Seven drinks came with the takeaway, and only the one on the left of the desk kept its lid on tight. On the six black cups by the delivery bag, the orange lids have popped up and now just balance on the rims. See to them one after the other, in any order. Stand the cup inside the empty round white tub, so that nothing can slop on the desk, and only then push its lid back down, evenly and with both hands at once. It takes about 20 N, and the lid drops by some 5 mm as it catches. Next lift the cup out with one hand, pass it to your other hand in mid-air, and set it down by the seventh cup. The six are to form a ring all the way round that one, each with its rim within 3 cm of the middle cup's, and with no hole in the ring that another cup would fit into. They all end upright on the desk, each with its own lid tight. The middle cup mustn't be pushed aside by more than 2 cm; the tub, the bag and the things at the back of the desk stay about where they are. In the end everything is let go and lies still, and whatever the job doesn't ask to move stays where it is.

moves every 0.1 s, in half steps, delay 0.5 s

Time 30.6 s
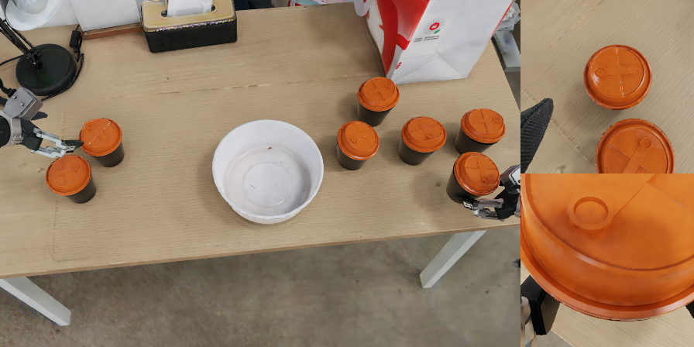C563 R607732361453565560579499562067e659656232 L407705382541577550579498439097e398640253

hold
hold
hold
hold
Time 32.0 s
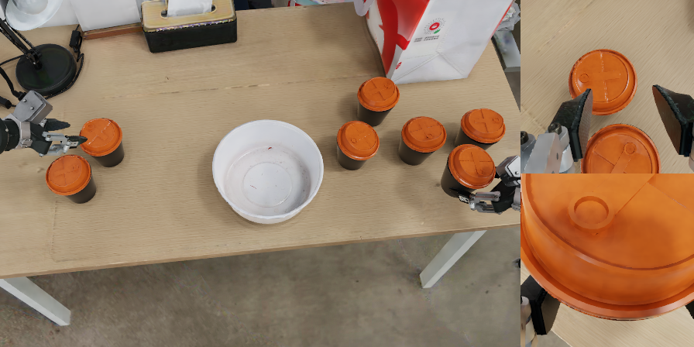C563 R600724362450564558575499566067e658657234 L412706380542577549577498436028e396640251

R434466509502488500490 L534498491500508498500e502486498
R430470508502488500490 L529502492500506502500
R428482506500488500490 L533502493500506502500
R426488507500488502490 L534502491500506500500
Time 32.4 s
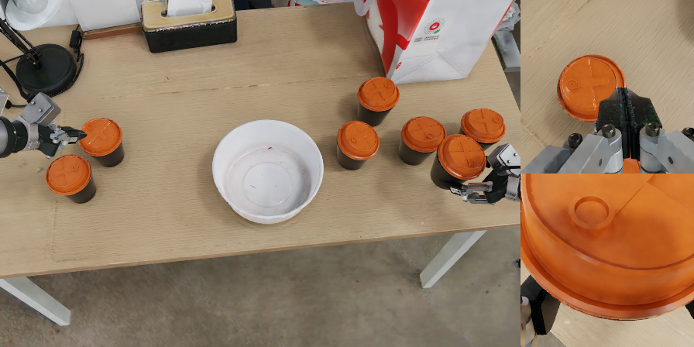C563 R593716363446564555571499570067e657657237 L416706378543576548575498434000e396639250

R428496508500488500490 L534502491502506500500
R430502508500490500490 L534502491500506500500
R430502508502490500490 L536500491500506498500
R428504506500490500490 L536498491500506498500
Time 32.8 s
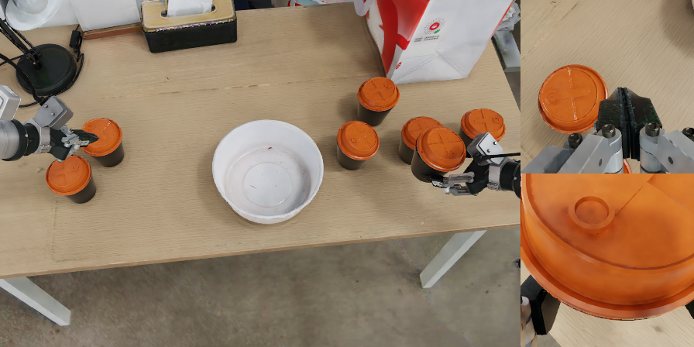C563 R580711364442564551565499576067e656657243 L423706376546576546572498431000e396638249

R428506506500490500490 L536500491500508500500
R428504506500488502490 L533498493502506500500
R428506506500488502490 L536500491502506500500
R428508508500490500490 L536500489500508500500e506484501
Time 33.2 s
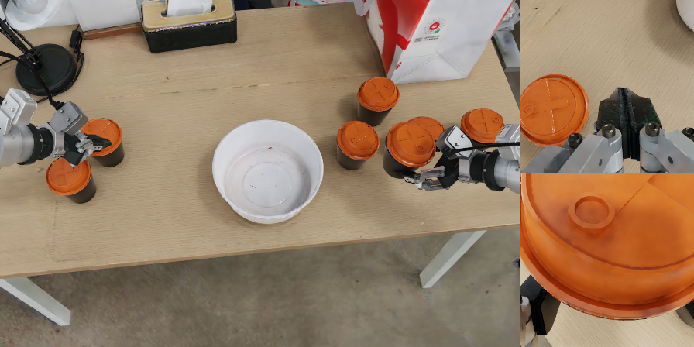C563 R568710365439564547560499580067e653658251 L429707374547576544570498428000e395637249

R428508506500490500490 L534498491500506500500e508482503
R431508504498490500490 L533500493500506500500
R430510506498490500490 L536502491500508500500
R428508506500490500490 L536502491500506500500
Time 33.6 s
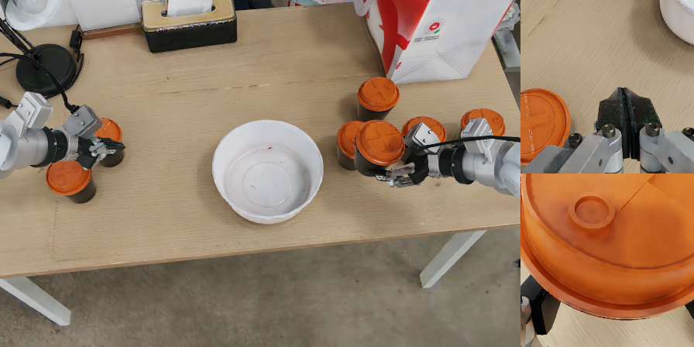C563 R554711366435563542554499584067e649659259 L436708372549576542567498425000e395637248

R428508506500490500490e463486545 L536502491500506500500
R430508506500490498490e461482547 L536500491500508500500
R434510509500490498490 L536498491502508500500
R432512508500488500490 L538498491502506498500
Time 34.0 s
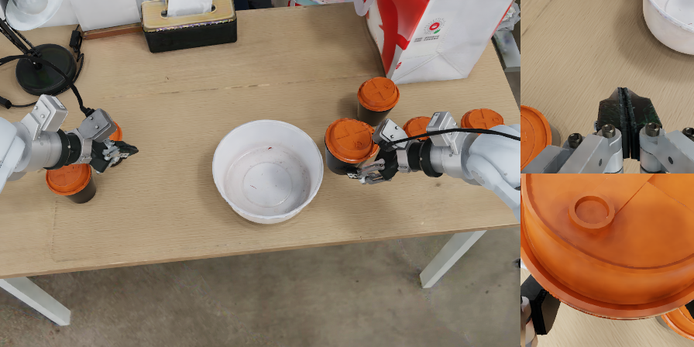C563 R540711368432563537548499588067e643660268 L442707370551576540563498422000e396635249

R434526507500488500490 L538498491500506498500
R435534505500490500490 L536498491500506500500e509486505
R441546502498490498490e454500538 L536500491500508500500e509484507
R443550502498488498490e452500537 L536500491500508500500
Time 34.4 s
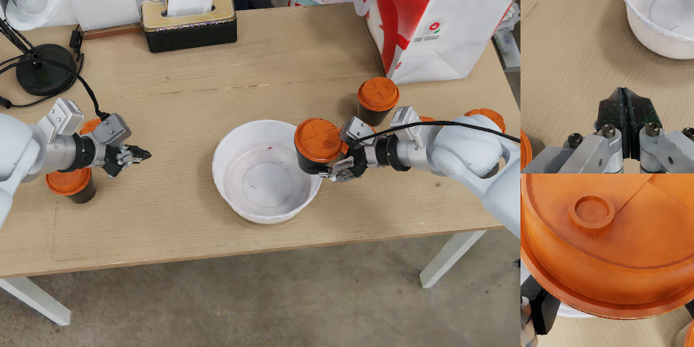C563 R524712369429563532541499591067e635659278 L450708368553576537559498419000e397634249

R451552503498488498490 L534500489500506500500
R455556506500490500490 L536500489500506500500
R459566502498490500490 L536498491500506500500
R460568498496490499490 L538498491502506500500
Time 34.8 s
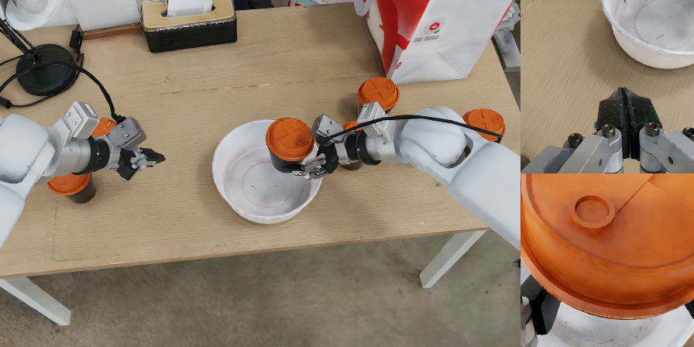C563 R511718370427563526533499594067e626660286 L457708366555576535555498417000e397633250

R464562501498492500490 L537498493502506500500
R467560501498492498490 L539500494500508498500
R480554499 L539502498500506498500
R492546499 L539506498500504500500
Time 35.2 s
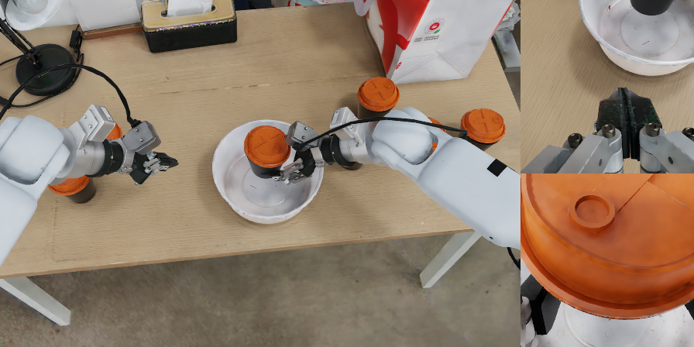C563 R503725372425563521526498597067e618662291 L463709364556576533552498415000e398632251

R500536498 L538508502e517490519
R500528498 L538508505498504500500e521492521
R498516498500500500522 L529510506
R500510498500500500522 L527508510
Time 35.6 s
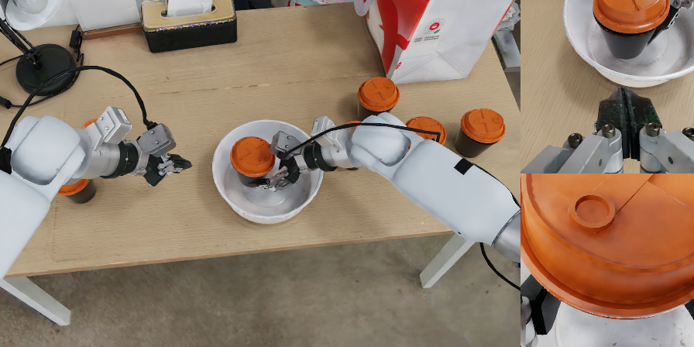C563 R496736372424563516520499598067e610666295 L469708363557576531549499413000e400631252

R502506498500500500516 L521510507
R502506498500500500505 L517508507
R507502497 L515506508
R511500496 L515506508
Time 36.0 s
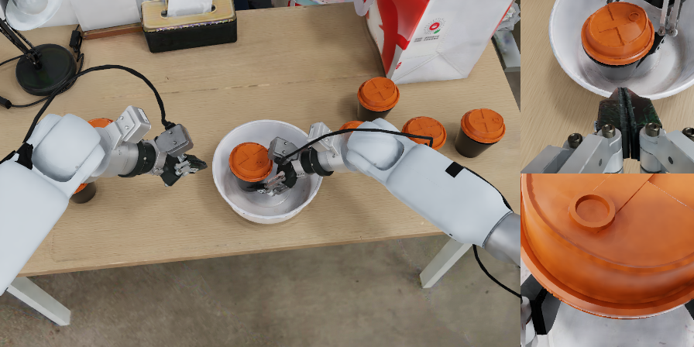C563 R495741372424564516520499598069e609668296 L476710363558576529547498412000e402630255

R525486494 L515506506
R538472491 L513506506e513490510
R550460493 L513506506e515490510
R554456492 L509506507
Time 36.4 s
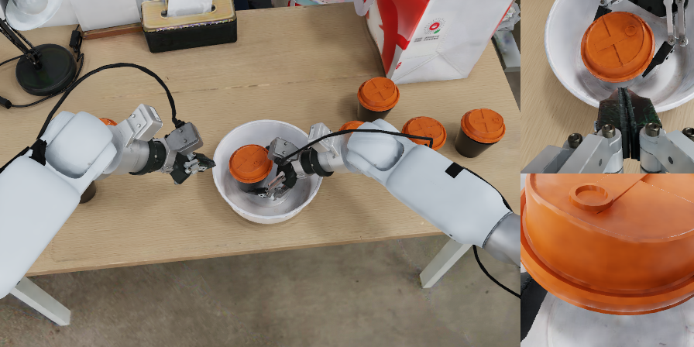C563 R495741372424563516520499598087e610668295 L480711365558576529547498412000e405631258

R546444492e542484476 L511504508
R533440495e533486481 L511504508
R517454496 L509504505
R506462499500500500460 L510504503
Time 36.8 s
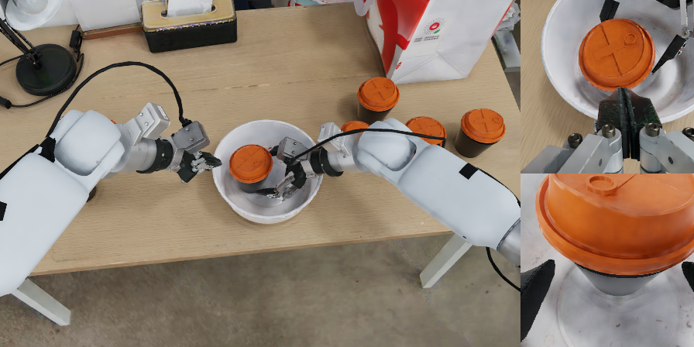C563 R502737370424563516520499598087e615666293 L483712366558576529547498412000e407630260

R500466500500500500460 L510504503
R496462501502500500460 L508504503
R498472500500500500460 L506502503
R498478500500500500460 L506502503e509490505
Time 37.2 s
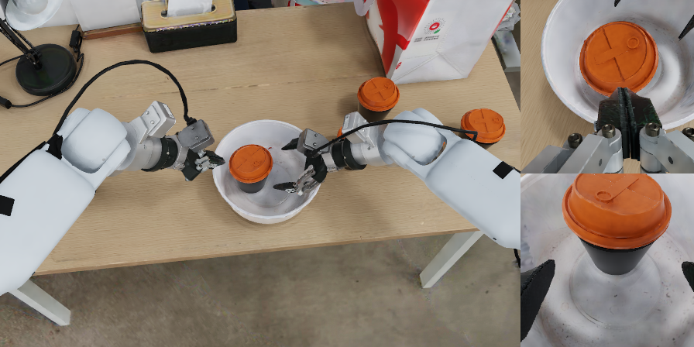C563 R509727369424563516520499598087e621663289 L484713367558576529547498412000e408630261

R498482502500502500467 L506502503e509488505
R498484502500500500484 L501502504
R498484502 L503500505
R500486502 L505500505
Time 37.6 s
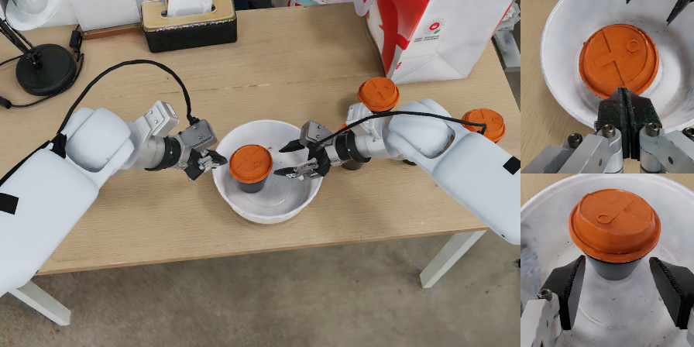C563 R509720369425564516520499598040e622660289 L485713367558576529547498412000e409630262

R498486500 L506500503
R498492500e500482502 L504500503
R496496499e500484502
hold
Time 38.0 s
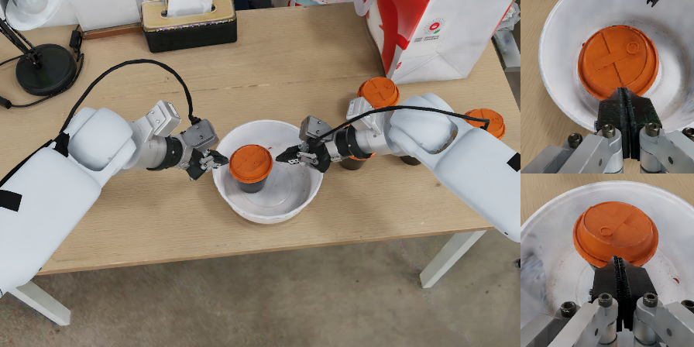C563 R509717369425564516520499598000e622658289 L486713368558576529547498412000e410629263

R498504500
R500504500
R500504500
hold
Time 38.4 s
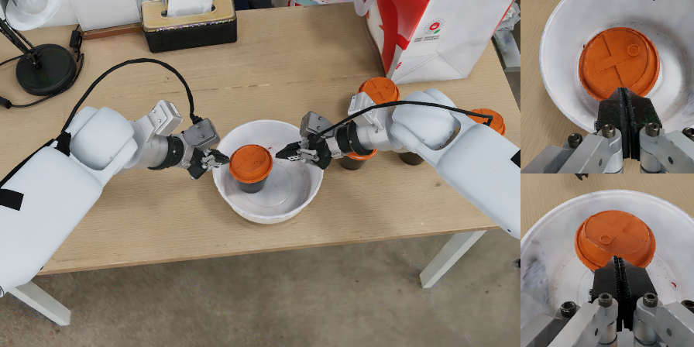C563 R509714369424563516520499598000e622656289 L486713368558576529547498412000e410629263

hold
hold
hold
R489506504 L509508507
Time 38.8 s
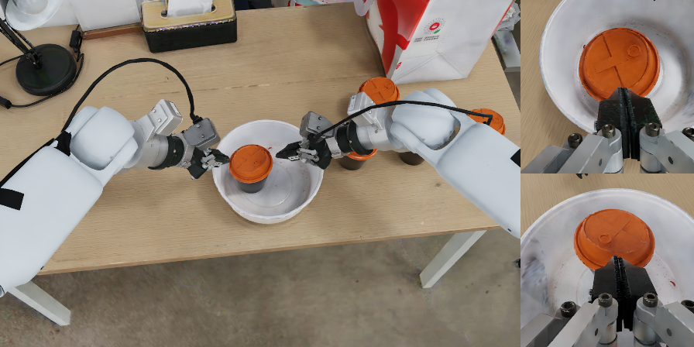C563 R509714369425564516520499598000e622656289 L487713368558576529547498412000e411629264

R476510511 L516514516
R463520515 L525526522
R457526518 L529532524
R472534510 L520536513
R490538503 L508536503
R500536500 L500530500
R500528498 L498524500
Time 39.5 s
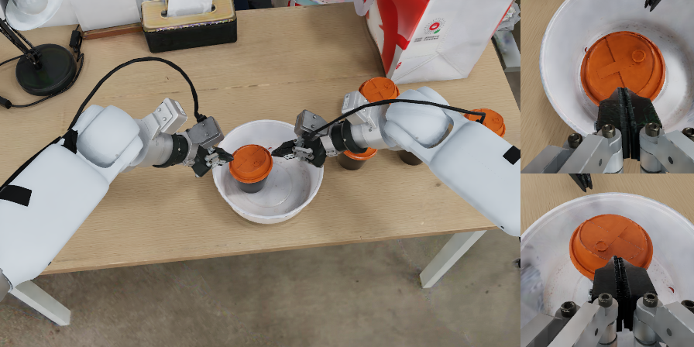C563 R506715371425564516520498598000e619656291 L489715371558576529547498412000e412630265

R501522496 L499518496
R503520496 L497516493
R505522495 L497518492
R507524493 L497522490
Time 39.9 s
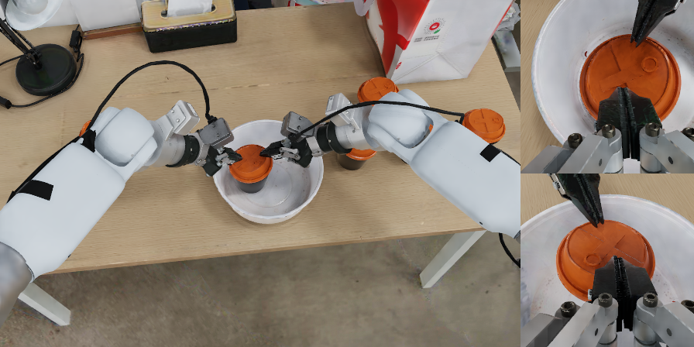C563 R501721373424563516520499598000e615659294 L492721373558576529547498412000e415633269

R507524493 L498522488
R507524491 L498522488
R507520493 L496518489
R507516493 L496516489
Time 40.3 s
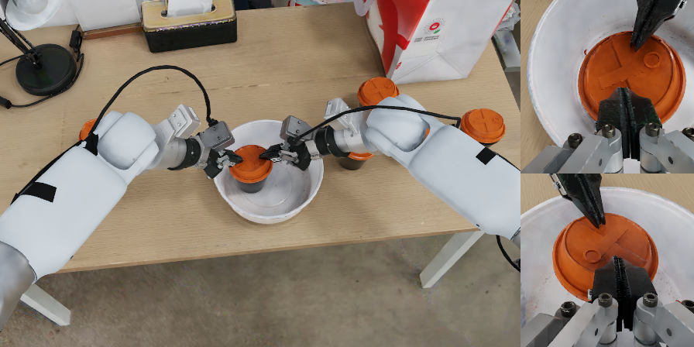C563 R500723373424563516520498598000e614660294 L492723373559575530547499412000e415635270

R507516495 L496516489
R507516495 L496516489
R504504499 L495504495
R502494500 L496492501
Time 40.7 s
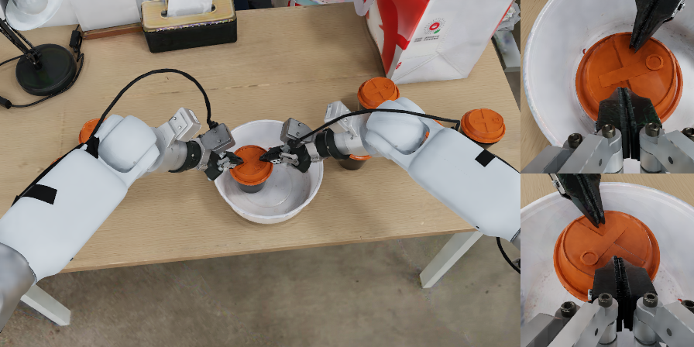C563 R501724373424563517520498598000e615661293 L493724373559575530547499412000e415635270

R508474499498502500540 L488476498498500502540
R515456496500500500540 L483458493500500500540
R530436490502500500540e531462484 L468438481502500500540e467478465
R540424486502500502540 L456428471502500500540
R538442489502500500540 L467438479504500499540
R525462494502500500540 L475454488504500499540
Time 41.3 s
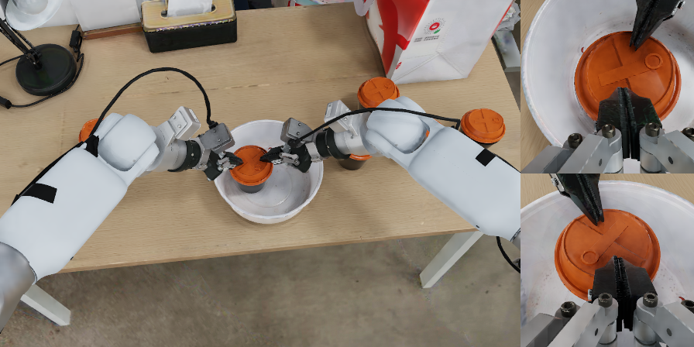C563 R501724372425564516520499598004e615660293 L492724372558576529547498412004e415634269

R509480495500500500530 L489476492500500500530
R504490499500500500517 L494486499500500500517
R500492500502500502507 L500492502502500500507
R500494500 L500494502
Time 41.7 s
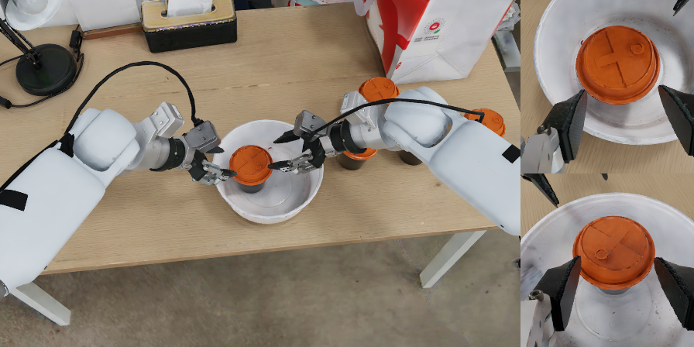C563 R508713370425564516520499598068e620654290 L485713368558576529547498412067e410631263

R500494500 L500492502
R498496500 L498492502
R498496502 L498494502
R500496502
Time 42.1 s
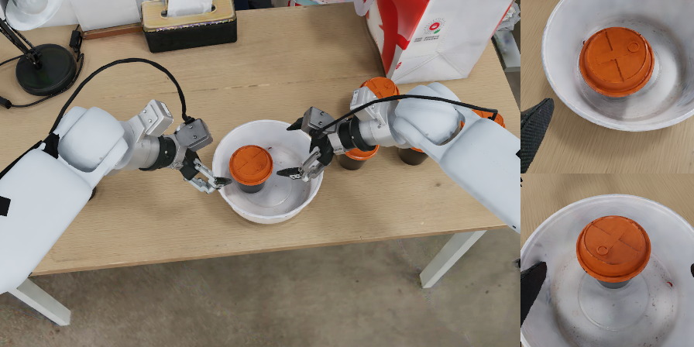C563 R510711369425564516520499598097e622653289 L484711366558576529547498412096e408629261

hold
hold
hold
R498512500500500500495
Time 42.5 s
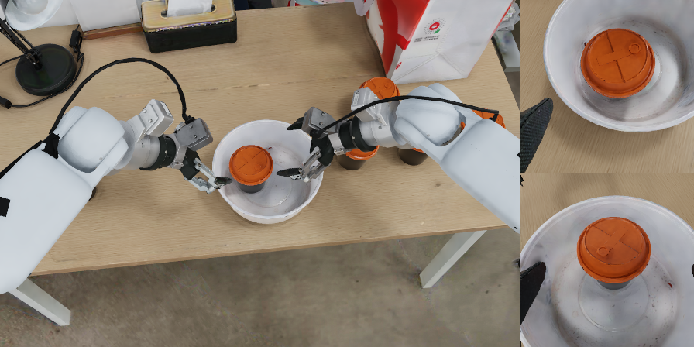C563 R510711369424563516520499598098e623653288 L484710366558576529547498412097e408629260

R496526501500500500495
R490550501498500498494
R486568500498500498494
R484576498498498498494
R488578498498498498495
R484574502 Le508488503
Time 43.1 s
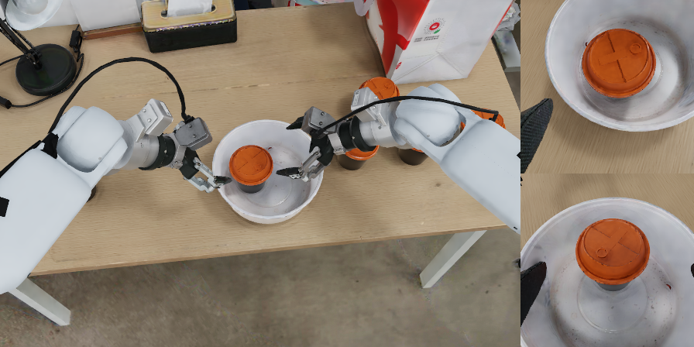C563 R509711369424563517520499598096e622654289 L483710367558576529547499412097e407629260

R480574501 Le510488503
R469566502
R463558503
R459546504
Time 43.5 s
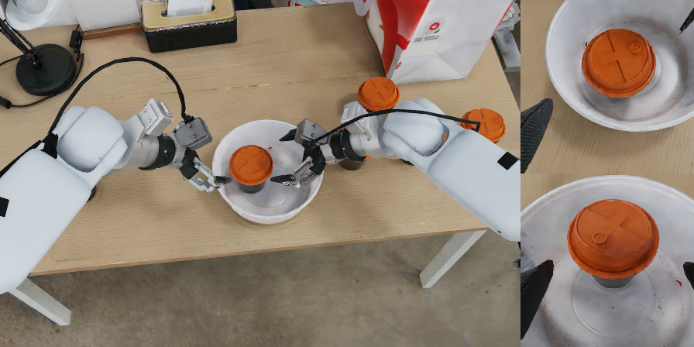C563 R506724370424563516520499598087e619659291 L483710367558576529547499412097e408628260

R461542504e466532513
R469532504e473528508
R476522500
R488510500500500500495
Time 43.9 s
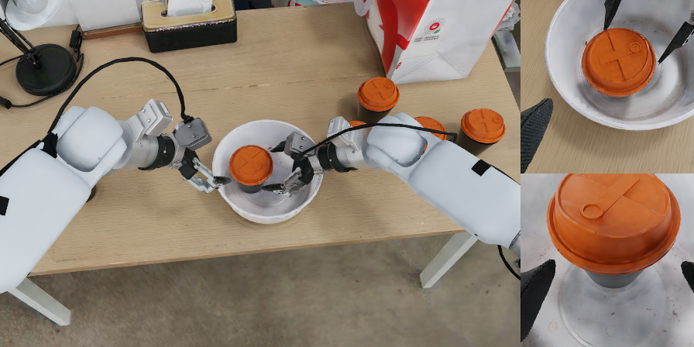C563 R501736371424563516520499598086e614664293 L483710366558576529547499412097e408627260

R496504499500500500495
R500502500500500500494 Le508490503
R502502500500500500494 Le508488503
R502502500500500500494
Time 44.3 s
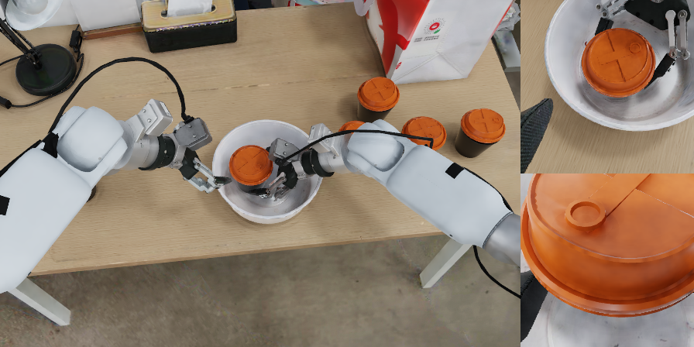C563 R495743372425564516520499598086e608669296 L483710366558576529547498412097e408627260

R502500498500500500494
R502492498500500500494 L500496498500504500500
R502482500500500500494 L501492496
R500456502500494500494 L499480496500510500500
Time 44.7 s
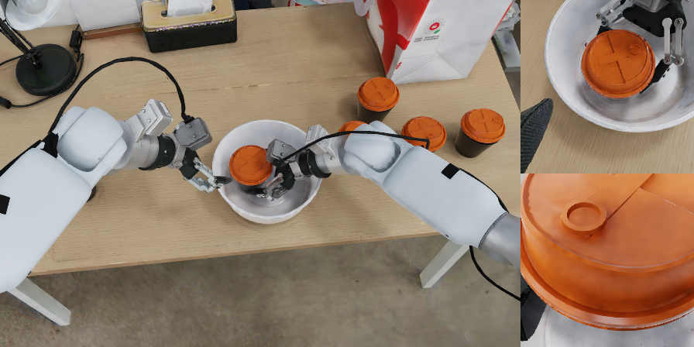C563 R495743372425564516520499598080e608669296 L484710366558576529547498412097e409626260

R500434502500488500494 L499470492500516500500
R499416504502482500494 L497460492500520500500
R498408498502474500494 L500454488500522500500
R500414484504472501494 L497450490500522500500
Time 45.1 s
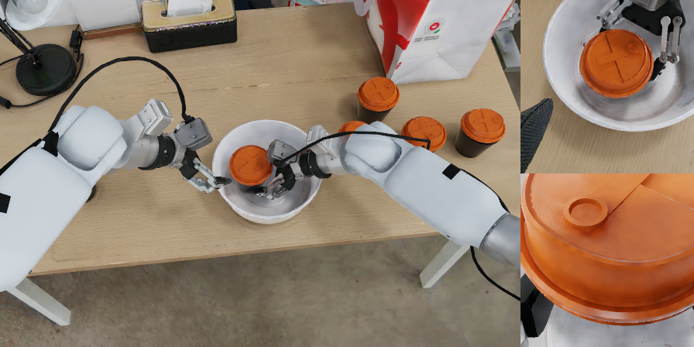C563 R495743372425564516520500598073e608669296 L484710366558576529545499411097e409625261

R504424470504476501495e497472504 L498450488500524500500
R504444458502478498495e506482499 L497456492502520500500
R502452456500480500507 L499462494502516500500
R500466470500486500500 L501476496502512500500
